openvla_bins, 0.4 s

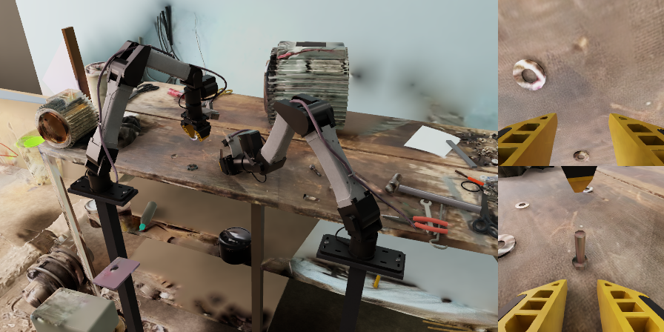R -73 -13 1408, -55 -2 84, 79 -34 51, 27. L -193 -111 1513, 2 84 55, 74 36 -57, 48. Camera 735, -1 -85 -52

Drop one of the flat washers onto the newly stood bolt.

168 139 99 76 210 152 75 121 114 164 128 113 117 128
